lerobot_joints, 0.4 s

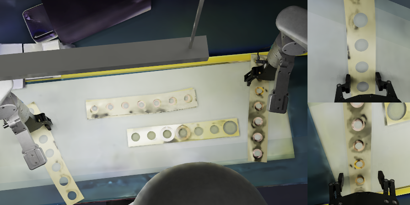R joints 93 49 -126 -84 -12 -44 54, 379 -278 49, -18 3 -98, 16 99 0, 70. L joints -79 67 114 -92 21 -39 -55, 302 359 14, -16 -7 -98, -40 92 0, 51. Camera 113 51 1118, 21 -2 -98, -9 -100 0
{"right_j1.pos": 93.4, "right_j2.pos": 48.8, "right_j3.pos": -125.7, "right_j4.pos": -84.3, "right_j5.pos": -12.3, "right_j6.pos": -44.5, "right_j7.pos": 53.6, "right_grip.pos": 100, "left_j1.pos": -79.3, "left_j2.pos": 66.8, "left_j3.pos": 113.5, "left_j4.pos": -92.3, "left_j5.pos": 21.1, "left_j6.pos": -39.0, "left_j7.pos": -54.6, "left_grip.pos": 72}

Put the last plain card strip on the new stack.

{"right_j1.pos": 89.7, "right_j2.pos": 47.3, "right_j3.pos": -125.7, "right_j4.pos": -81.5, "right_j5.pos": -14.9, "right_j6.pos": -43.0, "right_j7.pos": 50.2, "right_grip.pos": 100, "left_j1.pos": -82.9, "left_j2.pos": 69.0, "left_j3.pos": 112.7, "left_j4.pos": -96.0, "left_j5.pos": 15.4, "left_j6.pos": -37.7, "left_j7.pos": -60.9, "left_grip.pos": 62}
